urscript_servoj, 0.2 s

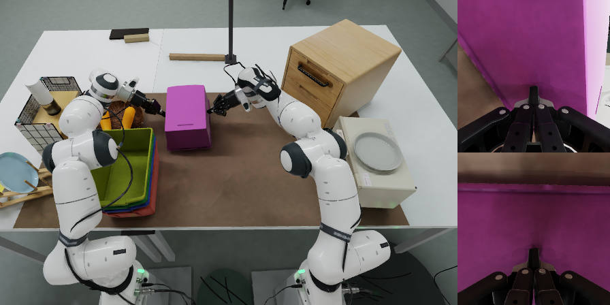R joints 14 51 6 -64 58 115 75, 709 56 112, -6 84 -54, -99 -10 -4, 1. L joints 9 52 -6 -63 -47 87 39, 700 280 106, -20 -81 -56, -28 -50 82, 0. Camera -192 -17 1078, 56 -1 -83, -2 -100 0
servoj([0.2424, 0.8899, 0.0983, -1.1111, 1.0137, 2.0097, 1.3169]) # right
rq_move(253) # right
servoj([0.1657, 0.8995, -0.1066, -1.0926, -0.8226, 1.5196, 0.6736]) # left
rq_move(255) # left

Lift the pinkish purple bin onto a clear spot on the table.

servoj([0.2387, 0.6807, 0.1455, -1.3458, 1.0543, 2.0667, 1.1615]) # right
rq_move(254) # right
servoj([0.1637, 0.6765, -0.1718, -1.3729, -0.9195, 1.6204, 0.8303]) # left
